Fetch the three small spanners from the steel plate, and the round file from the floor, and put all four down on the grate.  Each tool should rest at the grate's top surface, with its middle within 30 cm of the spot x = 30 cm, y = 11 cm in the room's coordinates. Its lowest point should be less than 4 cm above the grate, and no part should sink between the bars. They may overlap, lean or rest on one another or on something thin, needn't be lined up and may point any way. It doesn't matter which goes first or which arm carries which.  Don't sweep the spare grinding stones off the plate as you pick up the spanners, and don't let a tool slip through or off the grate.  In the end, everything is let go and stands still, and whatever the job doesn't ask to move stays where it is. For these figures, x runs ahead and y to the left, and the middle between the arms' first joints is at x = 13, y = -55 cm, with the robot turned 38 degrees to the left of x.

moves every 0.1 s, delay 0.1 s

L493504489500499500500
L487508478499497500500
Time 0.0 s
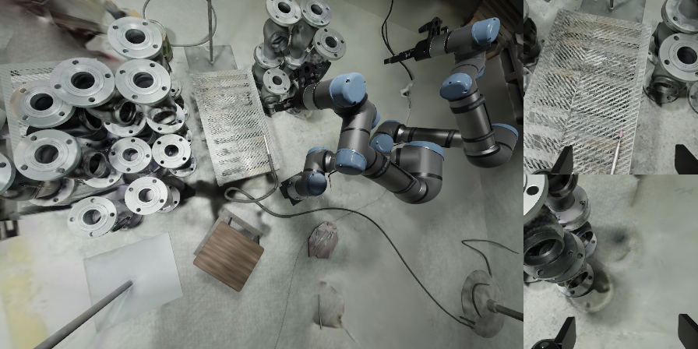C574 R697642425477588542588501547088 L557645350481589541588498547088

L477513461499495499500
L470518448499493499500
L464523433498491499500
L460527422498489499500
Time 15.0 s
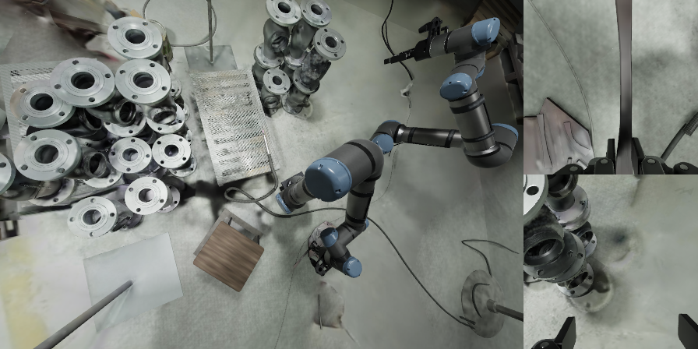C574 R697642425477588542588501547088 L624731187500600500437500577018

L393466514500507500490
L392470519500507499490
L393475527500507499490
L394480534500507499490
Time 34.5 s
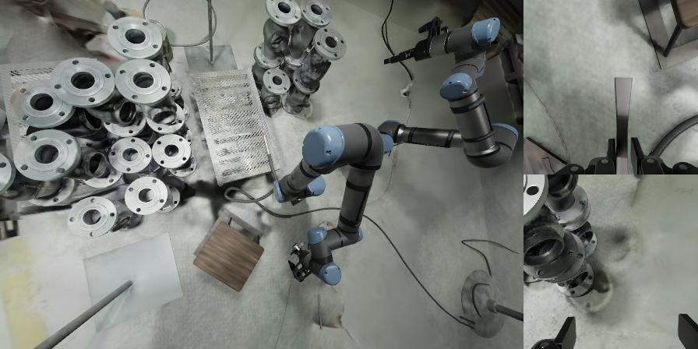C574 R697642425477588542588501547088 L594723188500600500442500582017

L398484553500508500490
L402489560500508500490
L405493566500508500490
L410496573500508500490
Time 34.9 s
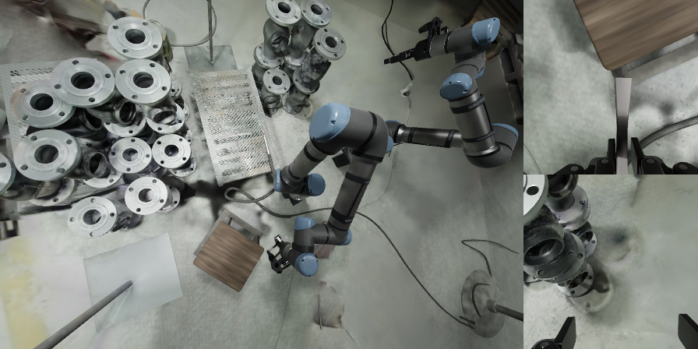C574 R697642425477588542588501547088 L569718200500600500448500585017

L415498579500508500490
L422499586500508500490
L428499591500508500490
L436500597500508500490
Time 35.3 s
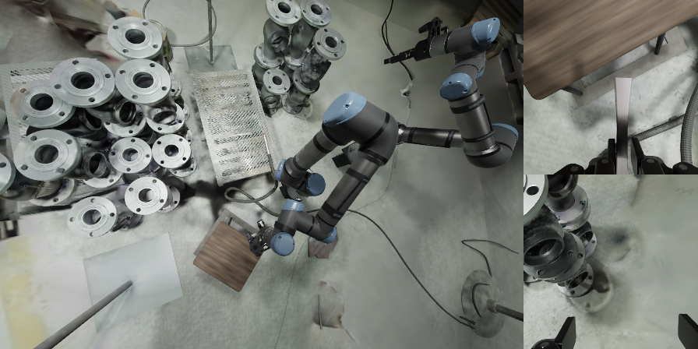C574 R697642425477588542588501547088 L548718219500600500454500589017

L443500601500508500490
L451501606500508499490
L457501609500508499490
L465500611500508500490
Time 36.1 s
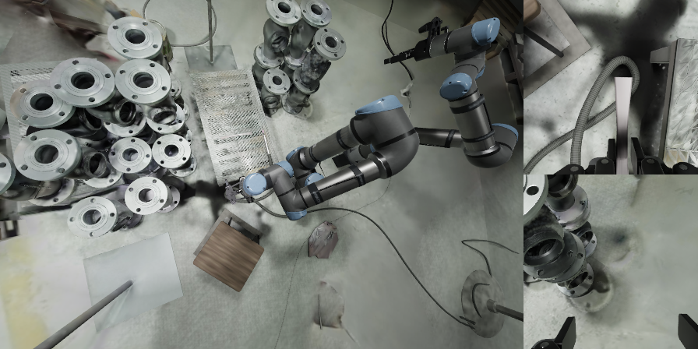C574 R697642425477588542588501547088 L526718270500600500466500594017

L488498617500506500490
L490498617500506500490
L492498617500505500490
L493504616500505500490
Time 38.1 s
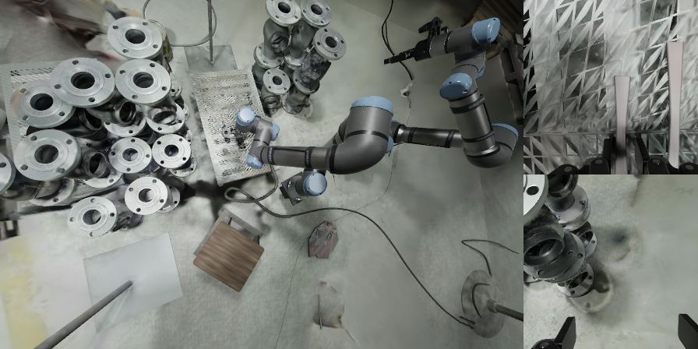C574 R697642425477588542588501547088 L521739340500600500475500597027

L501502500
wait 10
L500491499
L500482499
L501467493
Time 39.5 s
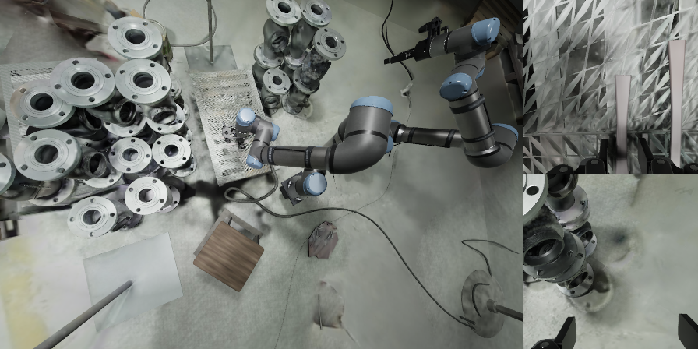C574 R697642425477588542588501547088 L521740339500600500475500597030

L500455488
L501449471500498500500
L502446457500497500500
L503452435500495500500
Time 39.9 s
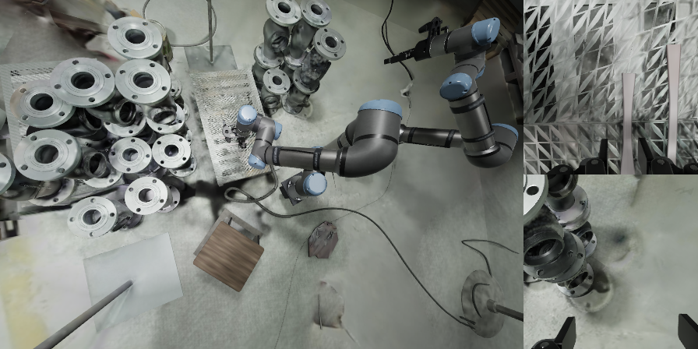C574 R697642425477588542588501547088 L522731336500600500475501597030

L504459419500493500500
L507471405500492500500
L508481397500491500500
L509488392500490500500
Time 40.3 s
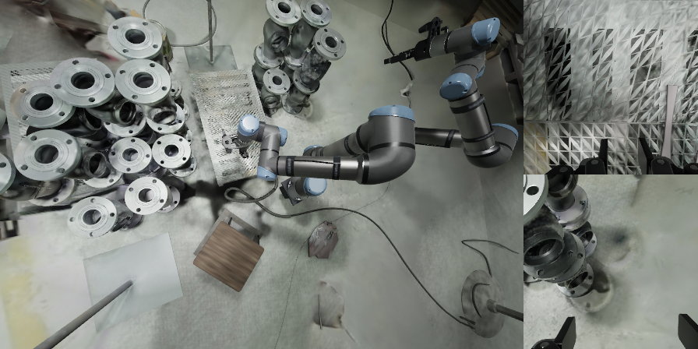C574 R697642425477588542588501547088 L522720318500600500470501595030

L510493390500489500500
L512496388500488500500
L513497388500488500500
L517498388500487500500
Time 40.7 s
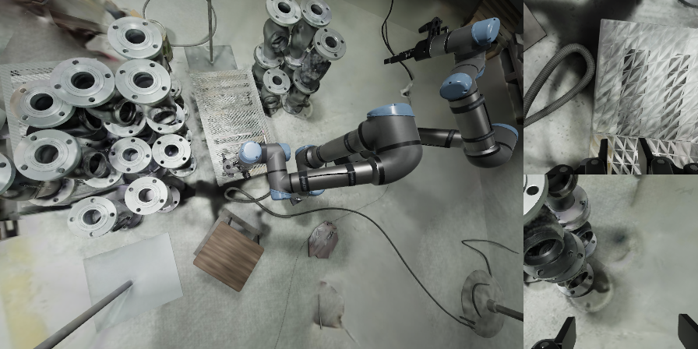C574 R697642425477588542588501547088 L523718292500600500461500592030

L519498389500487500500
L524499390500487500500
L528499391500486500500
L535499393500486500504
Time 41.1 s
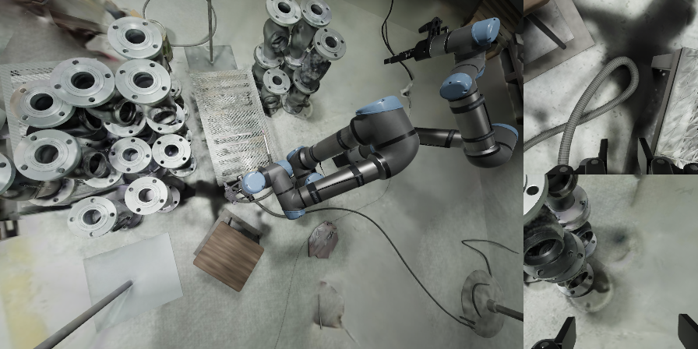C574 R697642425477588542588501547088 L527718265501600500452500587030

L540499394500485500500
L548499397500485500506
L553499400500485500506
L561500405500485500500
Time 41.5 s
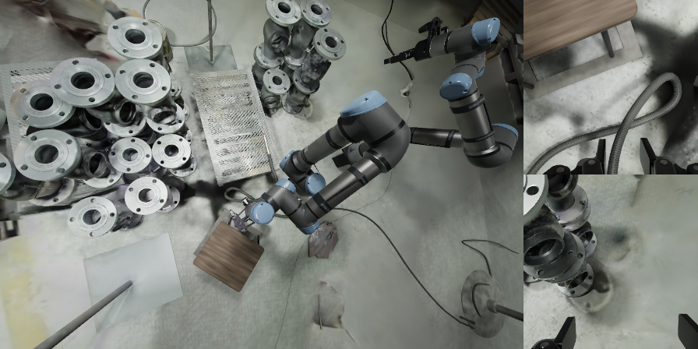C574 R697642425477588542588501547088 L535718239501600500441500581034

L567500409500485500500
L574500415500485500500
L580501420500485500500
L586503428499485500500
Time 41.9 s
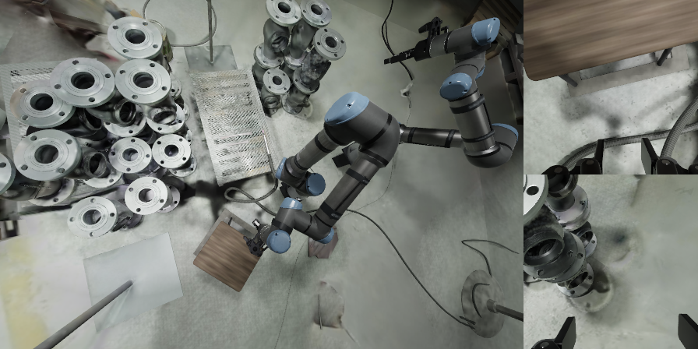C574 R697642425477588542588501547088 L550718216501600500431500573036

L591506434499485500500
L596511442499485500500
L599514449500485500500
L602521457500485500500
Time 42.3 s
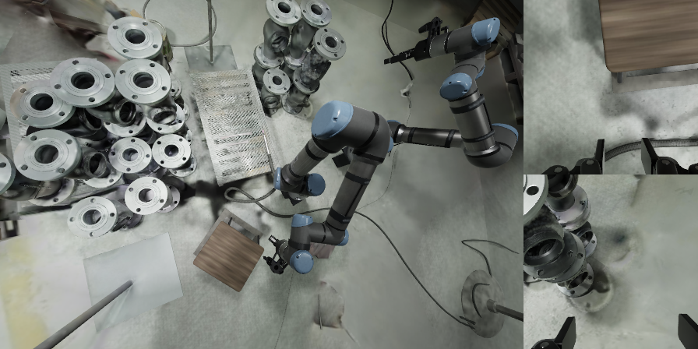C574 R697642425477588542588501547088 L570719199500600500423500564036

L604525464500485500500
L605531472500486500500
L605536478500486500500
L604541484500487500500
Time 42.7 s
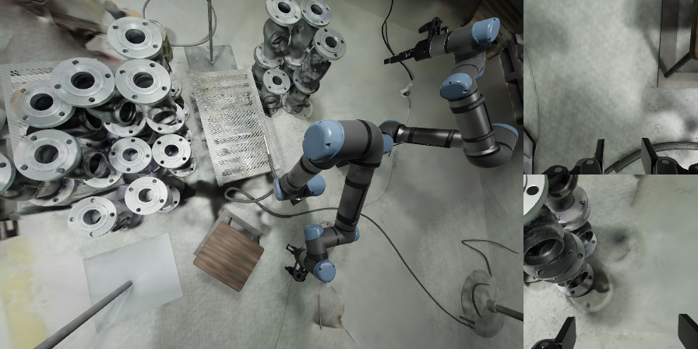C574 R697642425477588542588501547088 L595725189500600500415500553036

L603544488500488500500
L602548492500488500500
L600551494500489500500
L597557497500489500500
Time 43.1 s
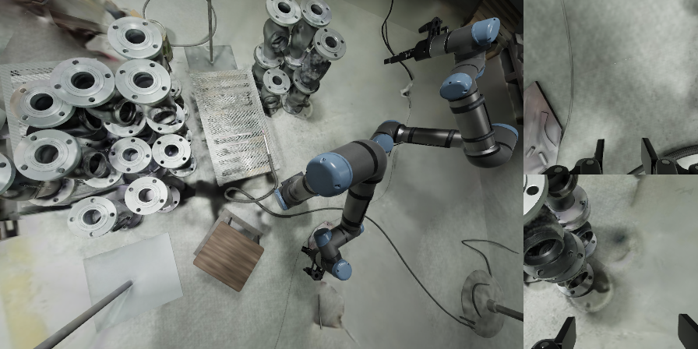C574 R697642425477588542588501547088 L620735185500600500410500544036

L594562499500490500500
L586569500500491500500
L578574501500492500500
L563575501500493500500
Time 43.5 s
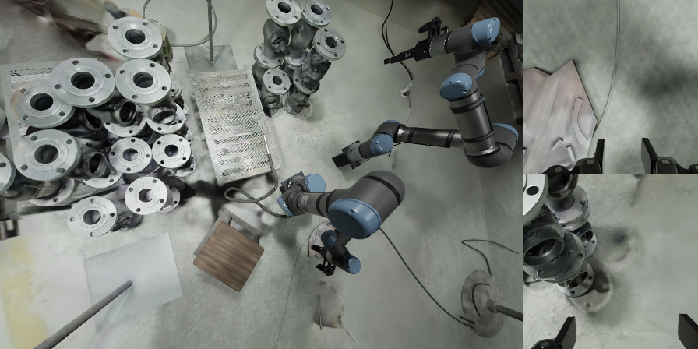C574 R697642425477588542588501547088 L642750183500600500407500536036

L551575501499495500500
L537568501499497500500
L525562501
L516551500
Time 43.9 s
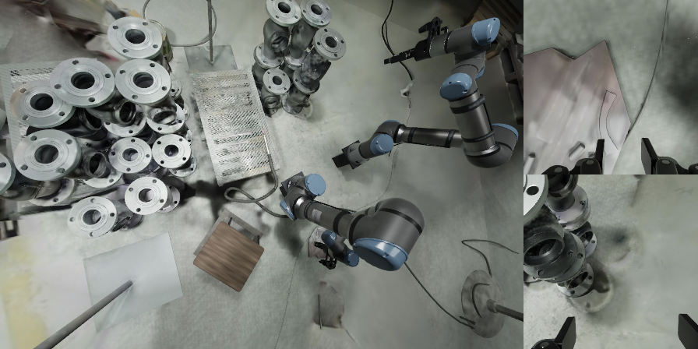C574 R697642425477588542588501547088 L655768183500600500405500532036

L510541500
L506528500
L503517500
L502509499
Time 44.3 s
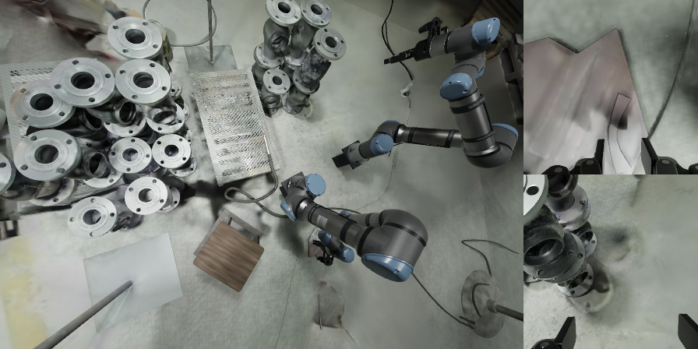C574 R697642425477588542588501547088 L658779183500600500405500532036

L501504499
L501502499
hold
hold
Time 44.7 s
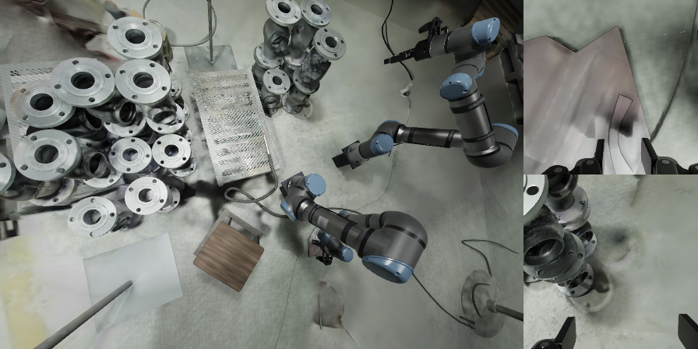C574 R697642425477588542588501547088 L658780183500600500405500532036

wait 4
L501500499
L501501499
L500502499
L500503499
L500504499
L500504499
L499504499
L499504499
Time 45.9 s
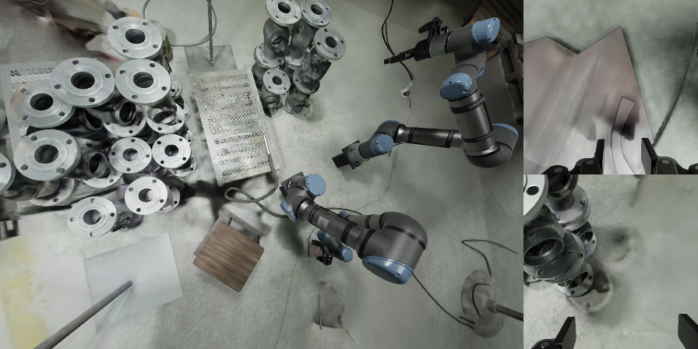C574 R697642425477588542588501547088 L659781183500600500405500532036

L499503499
L499503500
L500503500
L500504500
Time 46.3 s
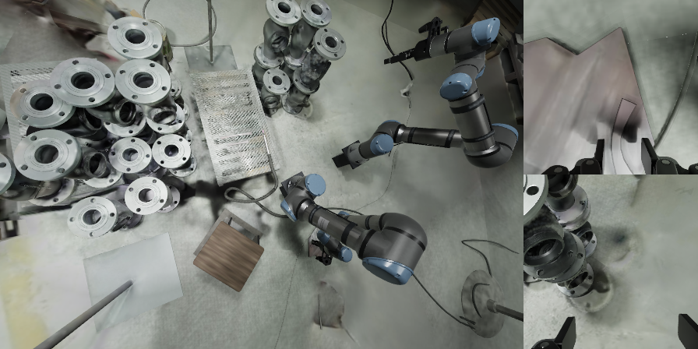C574 R697642425477588542588501547088 L658782183500600500405500532036

L500504500
L500504500
L500504500
L499504500
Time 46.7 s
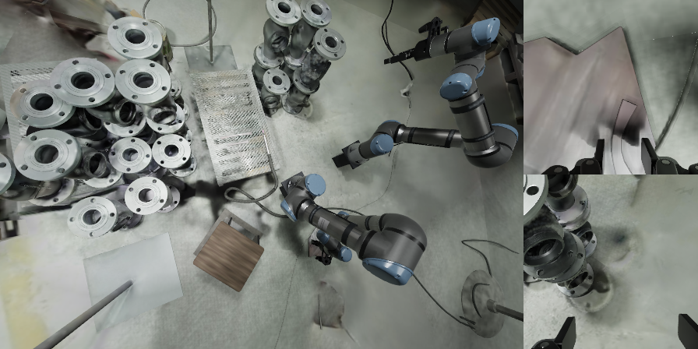C574 R697642425477588542588501547088 L659783183500600500405500532036

L499504500
L499504500
L499504500
L500503500
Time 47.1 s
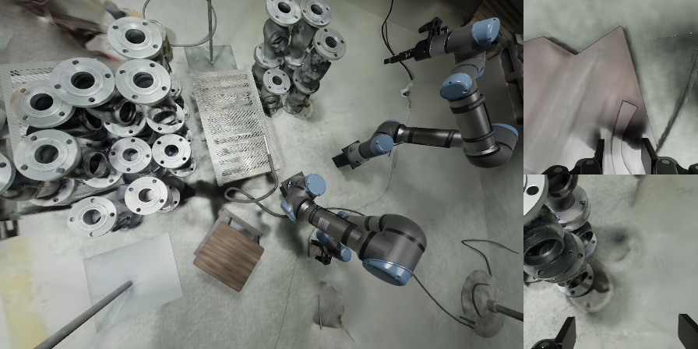C574 R697642425477588542588501547088 L658784183500600500405500532036

L500503500
L500504501
L500504501
L500504501
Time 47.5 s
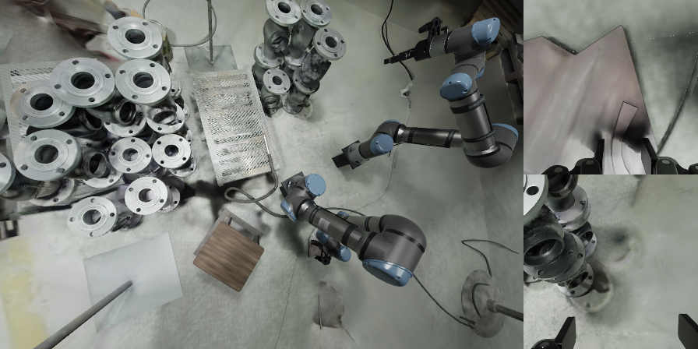C574 R697642425477588542588501547088 L658785182500600500405500532036

L500504501
L500504500
L500504500
L500503500
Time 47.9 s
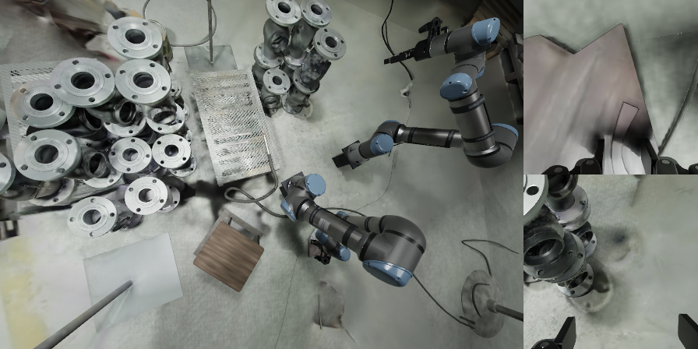C574 R697642425477588542588501547088 L659786183500600499405500532036

L500500500
hold
hold
L500499500
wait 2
L500500500
L500500500500500500464
L500500500500500500464
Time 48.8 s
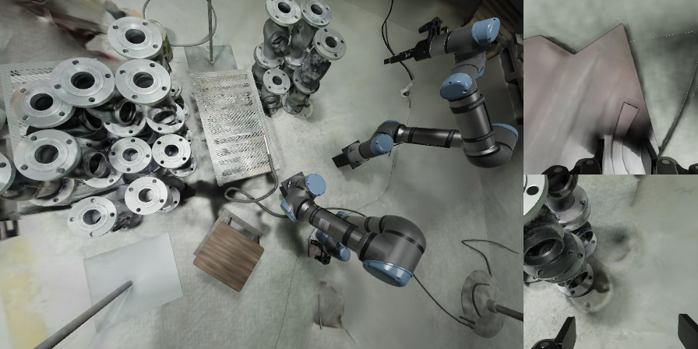C574 R697642425477588542588501547088 L659786182500600500405500532036

L500500500500500500464
hold
L500500500500500500475
L500500500500500500476
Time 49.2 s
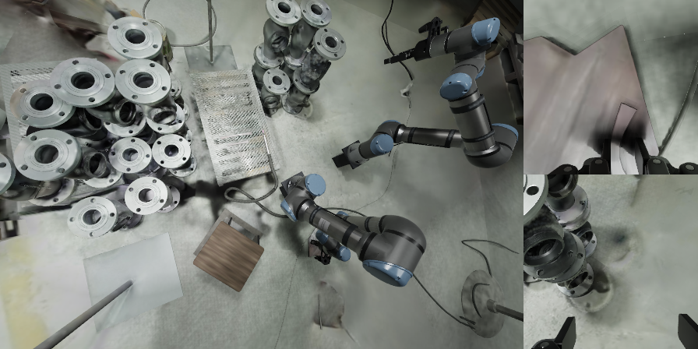C574 R697642425477588542588501547088 L659785182500600499405500532025

L500501500500500500476
hold
L500495500
L500488500
L500477500
L500468500
L499466501
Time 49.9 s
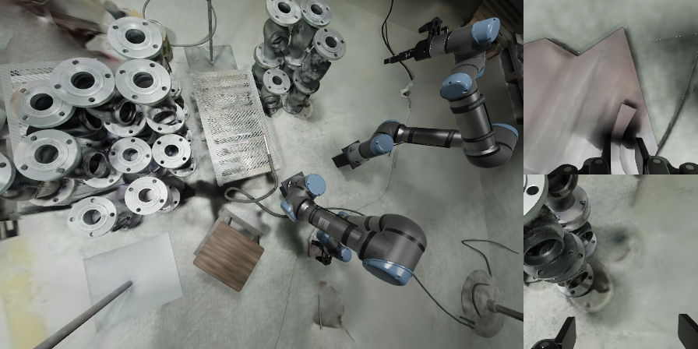C574 R697642425477588542588501547088 L659783182500600499405500532025

L499467501
L499474501
L499481501
L499488501
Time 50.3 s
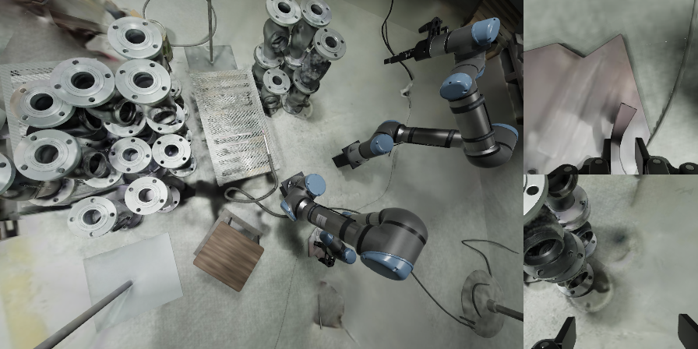C574 R697642425477588542588501547088 L659775182500600499405500532025

L499494501
L499497501
hold
hold
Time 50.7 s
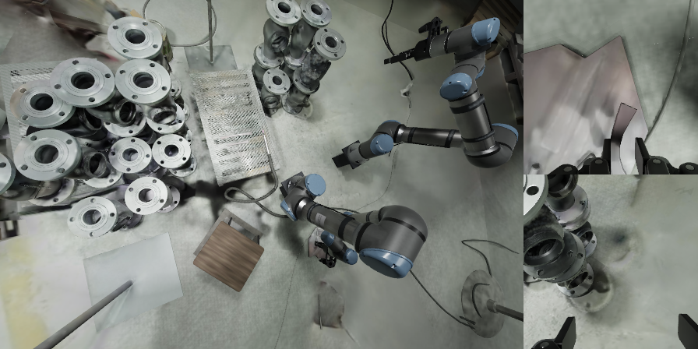C574 R697642425477588542588501547088 L659773182500600499405500532025

hold
L496488500
L492476500
L480462500500502500490
L469452500
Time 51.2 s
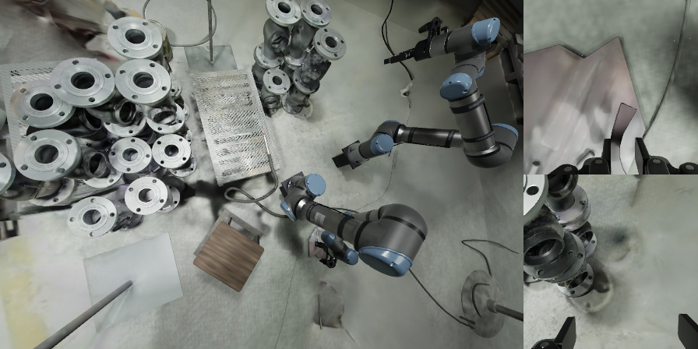C574 R697642425477588542588501547088 L658770182500600499405500532025

L452445501500505500490
L438440501500506500490
L425439502500508500490
L416438503500509500490
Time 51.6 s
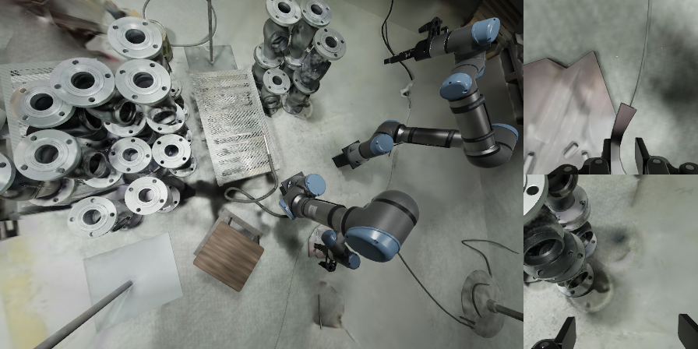C574 R697642425477588542588501547088 L648758182500600499406500535025

L410440505500511500490
L407441507500511500490
L404443509500512500490
L403444511500513500490
